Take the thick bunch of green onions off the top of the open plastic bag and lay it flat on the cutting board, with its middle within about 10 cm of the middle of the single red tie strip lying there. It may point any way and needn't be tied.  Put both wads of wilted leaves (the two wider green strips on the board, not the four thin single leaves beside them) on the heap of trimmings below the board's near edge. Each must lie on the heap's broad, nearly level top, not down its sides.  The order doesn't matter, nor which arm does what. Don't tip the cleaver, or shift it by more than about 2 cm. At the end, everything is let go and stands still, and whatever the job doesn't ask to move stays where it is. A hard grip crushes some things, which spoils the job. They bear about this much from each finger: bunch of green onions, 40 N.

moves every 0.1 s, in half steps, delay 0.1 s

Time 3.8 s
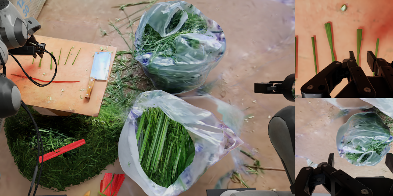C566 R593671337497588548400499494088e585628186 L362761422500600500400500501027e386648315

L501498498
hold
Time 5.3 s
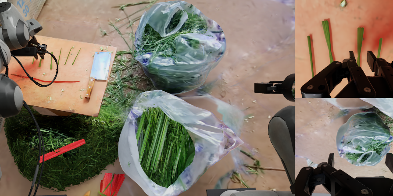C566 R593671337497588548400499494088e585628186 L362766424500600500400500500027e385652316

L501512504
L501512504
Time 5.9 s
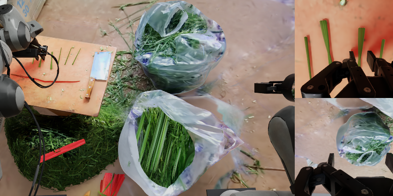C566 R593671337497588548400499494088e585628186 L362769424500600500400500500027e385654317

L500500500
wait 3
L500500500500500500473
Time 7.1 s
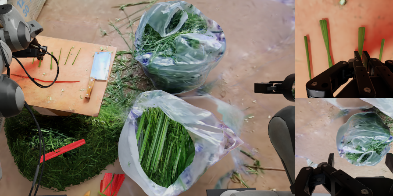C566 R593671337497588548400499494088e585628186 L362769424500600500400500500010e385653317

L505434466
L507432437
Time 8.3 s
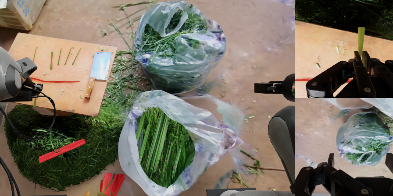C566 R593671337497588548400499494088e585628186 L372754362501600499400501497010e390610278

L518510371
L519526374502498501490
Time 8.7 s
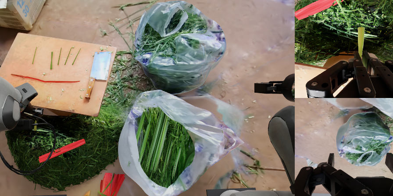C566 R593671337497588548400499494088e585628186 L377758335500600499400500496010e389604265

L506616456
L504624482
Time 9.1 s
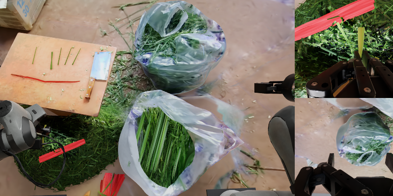C566 R593671337497588548400499494088e585628186 L378781325500600499400500496010e388614285

L498562508
L500550506
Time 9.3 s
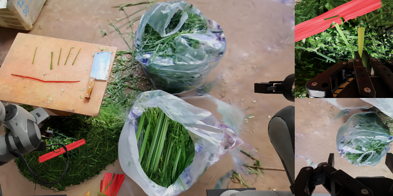C566 R593671337497588548400499494088e585628186 L378789325500600500400500496010e384621295

L498524506
L498508506
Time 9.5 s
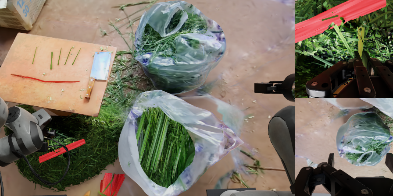C566 R593671337497588548400499494088e585628186 L378793325500600500400500496010e382625299

L499498504
hold
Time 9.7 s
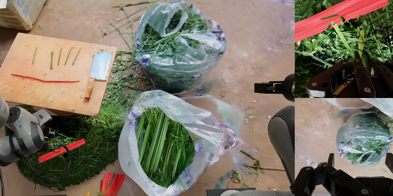C566 R593671337497588548400499494088e585628186 L378794326500600500400500496010e382626299

hold
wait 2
L497498501500498500518
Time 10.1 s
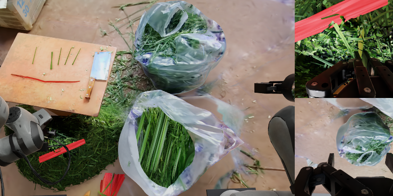C566 R593671337497588548400499494088e585628186 L378794326500600500400500496010e382626299

L499498502500498500518
L500472500500500500518
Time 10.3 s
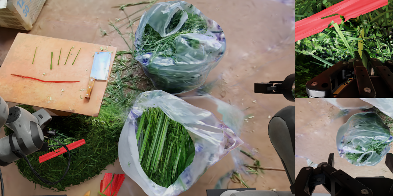C566 R593671337497588548400499494088e585628186 L378793326500600500400500495015e382626299

L500446500500500500508
L501406498
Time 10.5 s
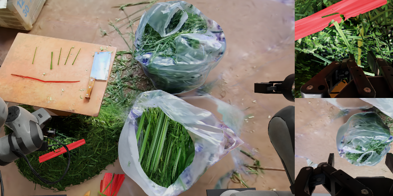C566 R593671337497588548400499494088e585628186 L378791326500600500400500495028e383623296

L501386498
L502374520
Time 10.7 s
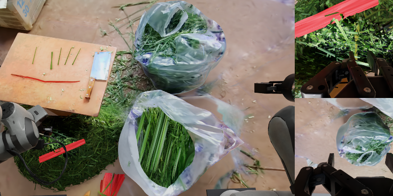C566 R593671337497588548400499494088e585628186 L378781327500600501400500495028e387615286

L500372538
L496402578
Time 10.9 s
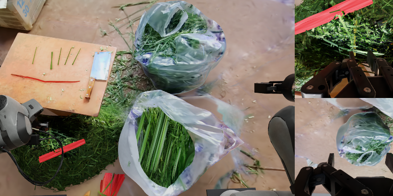C566 R593671337497588548400499494088e585628186 L378767329501600501400501495028e390607272

L491432606497496501500
L497480635
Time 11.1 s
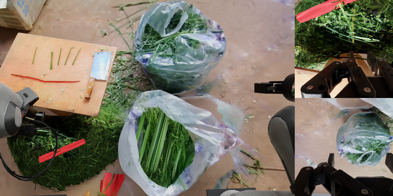C566 R593671337497588548400499494088e585628186 L377757338501600501400501495028e390604265

L503506642
L499520642498498499500
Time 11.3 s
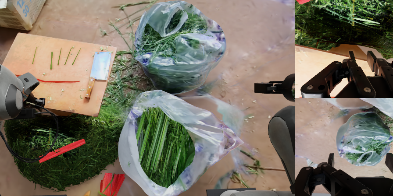C566 R593671337497588548400499494088e585628186 L377755352500600500400500494028e391607271

L497518642498496499500
L499514642
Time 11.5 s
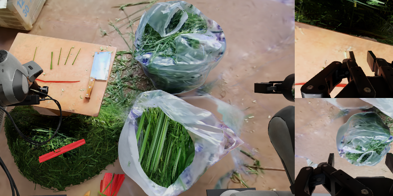C566 R593671337497588548400499494088e585628186 L377757366500600500400500493028e394612282

L500518643
L501520641500496500500
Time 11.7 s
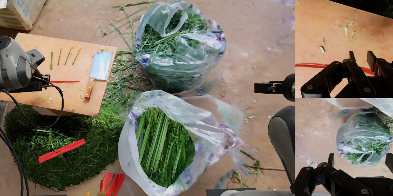C566 R593671337497588548400499494088e585628186 L377758380500600500400500492028e395618291

L499518642
L499516634
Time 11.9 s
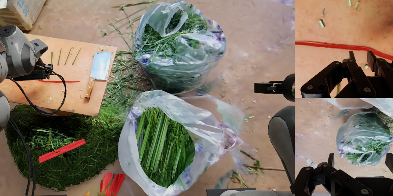C566 R593671337497588548400499494088e585628186 L376760394499600500400499491028e395626300

L502516626499496497500
L500514599
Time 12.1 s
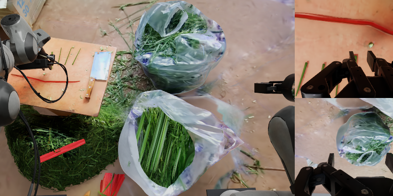C566 R593671337497588548400499494088e585628186 L376761408499600500400499490028e395634307

L502512578
L502506539
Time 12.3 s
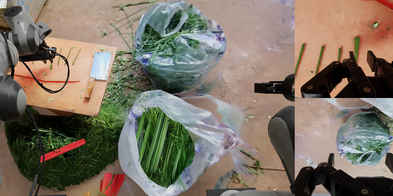C566 R593671337497588548400499494088e585628186 L376762417500600500401500489028e394642312

L504502514
hold
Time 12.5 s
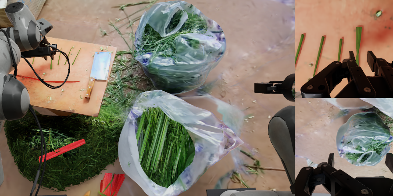C566 R593671337497588548400499494088e585628186 L376763420500600500401500489028e393645314

hold
L504502501
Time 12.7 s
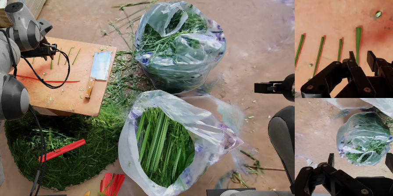C566 R593671337497588548400499494088e585628186 L376763420500600500401500489028e393645314

L504504501
hold
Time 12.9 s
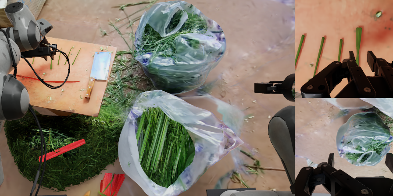C566 R593671337497588548400499494088e585628186 L376763420500600500401500489028e393645314

hold
hold
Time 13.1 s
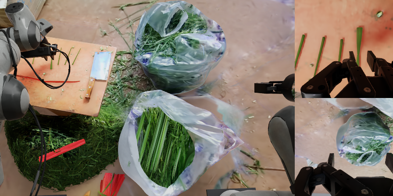C566 R593671337497588548400499494088e585628186 L376763420500600500401500489028e393645314

hold
L499512502
L499522502
L499526502
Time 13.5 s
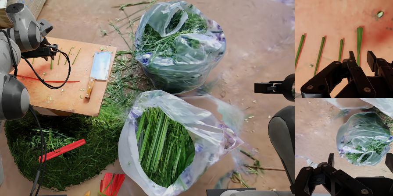C566 R593671337497588548400499494088e585628186 L376764420500600500401500489028e393646314

L499522504500498500500
L499512502
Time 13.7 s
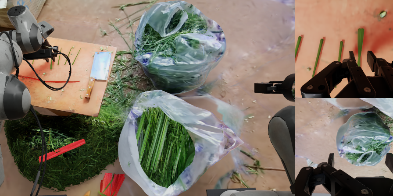C566 R593671337497588548400499494088e585628186 L376767420500600500401500489028e393648315

L499510502
L500506500
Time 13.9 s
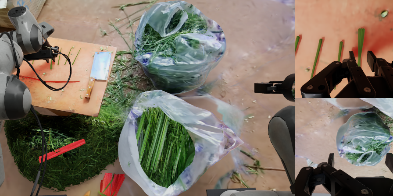C566 R593671337497588548400499494088e585628186 L376768420500600500401500488028e393649315

hold
hold
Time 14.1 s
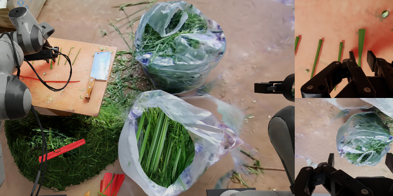C566 R593671337497588548400499494088e585628186 L376769420500600500401500488028e393649315

hold
L501500503500500500472
L501500503500500500472
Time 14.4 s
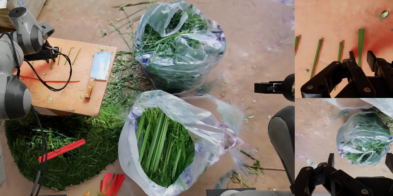C566 R593671337497588548400499494088e585628186 L376769420500600500401500488026e393649315

L500500500500500500476
L501500498500500500486
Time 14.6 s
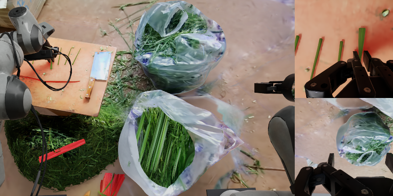C566 R593671337497588548400499494088e585628186 L376769421500600500401500488013e393649315

L501500498500500500489
L501500498500500500490
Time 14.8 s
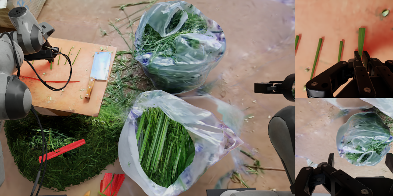C566 R593671337497588548400499494088e585628186 L376769421500600500401500488010e393649315

L499476496500500500490
L500450494
L504430461
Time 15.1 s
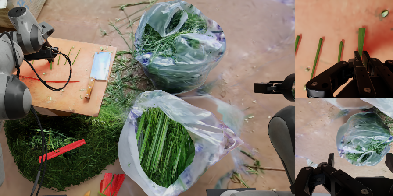C566 R593671337497588548400499494088e585628186 L376767421500600500401500488010e393647314

L508430429
L514462385499504502490
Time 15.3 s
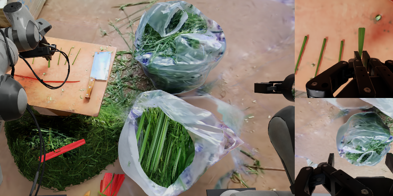C566 R593671337497588548400499494088e585628186 L377759416501600499401501488010e393640311

L515482366
L515496354
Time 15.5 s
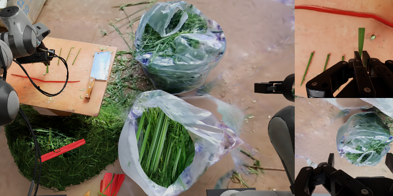C566 R593671337497588548400499494088e585628186 L379756404501600499401500489010e394630303

L514492358504504501490
L514488358
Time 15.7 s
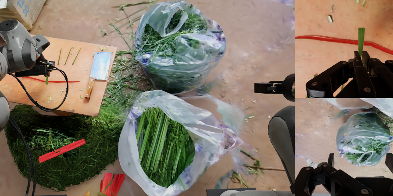C566 R593671337497588548400499494088e585628186 L380756390500600499400500490010e395621295

L514490358
L516492358501502503490
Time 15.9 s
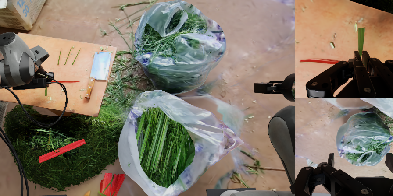C566 R593671337497588548400499494088e585628186 L382755375501600499400501492010e395614286

L517490361501504503490
L517500361
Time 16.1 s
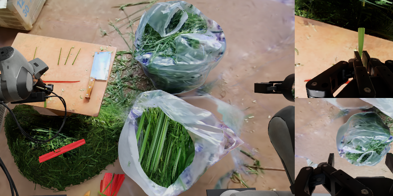C566 R593671337497588548400499494088e585628186 L384754360500600499400500493010e394609276

L513510361502502501490
L512550378
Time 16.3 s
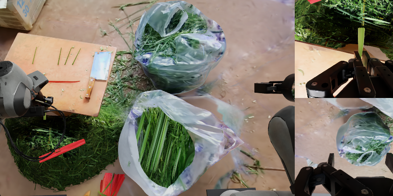C566 R593671337497588548400499494088e585628186 L386755346500600499400500493010e392605268

L512580397502502501490
L509616438
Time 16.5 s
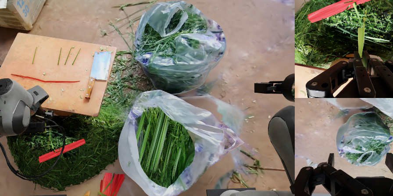C566 R593671337497588548400499494088e585628186 L387760333500600499400500494010e392604265

L507630471
L503622499
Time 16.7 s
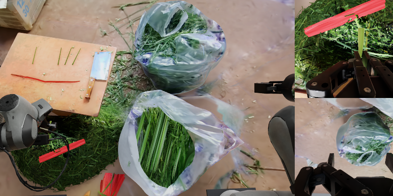C566 R593671337497588548400499494088e585628186 L388772326499600499400499495010e394609276

L501602509
L499566510
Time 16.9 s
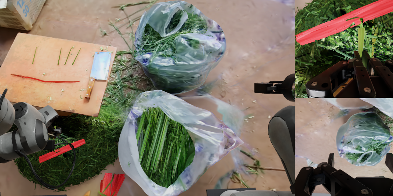C566 R593671337497588548400499494088e585628186 L388785325499600499400499494010e393618291

L503550505
L503524505
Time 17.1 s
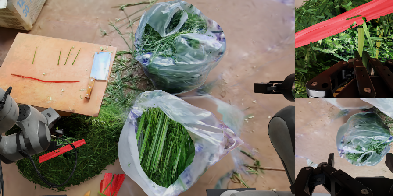C566 R593671337497588548400499494088e585628186 L388791326499600499400499494010e390624298

L500508506
L500498506
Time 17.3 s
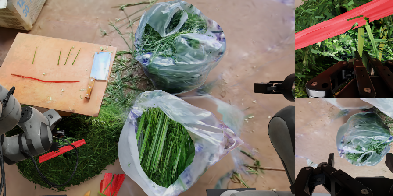C566 R593671337497588548400499494088e585628186 L388794326499600500400499494010e390626300

hold
hold
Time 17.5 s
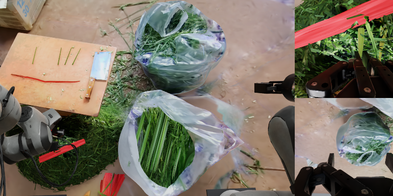C566 R593671337497588548400499494088e585628186 L388794326499600500400499495010e390626300

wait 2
L500498500501502498540
L500498500500502500540
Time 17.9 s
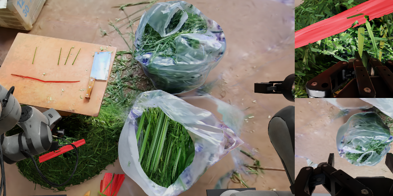C566 R593671337497588548400499494088e585628186 L388794326500600500400500495011e389626300

L498472499500500500540
L500446500500500500540
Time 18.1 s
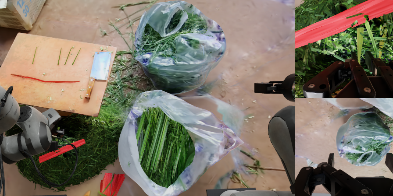C566 R593671337497588548400499494088e585628186 L388793326500600500400500495026e389625299

L511406497500500500540
L518388495498502499540
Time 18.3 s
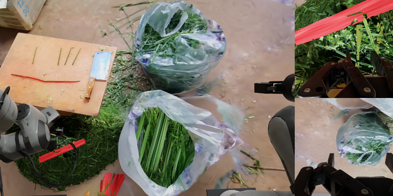C566 R593671337497588548400499494088e585628186 L388786327500600500400500495045e391619292

L565396500498506499533
L600416503500508500523
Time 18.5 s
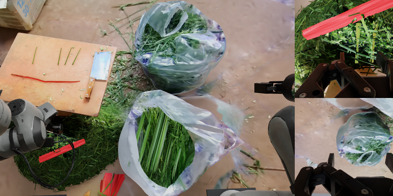C566 R593671337497588548400499494088e585628186 L392775327501600500400501496064e395611280

L622462505499508502514
L628490505499508502500
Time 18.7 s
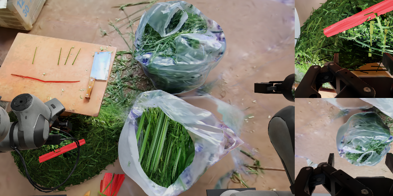C566 R593671337497588548400499494088e585628186 L404767327501600500400501500080e399606270

L633506511499510502500
L639508513499510502500
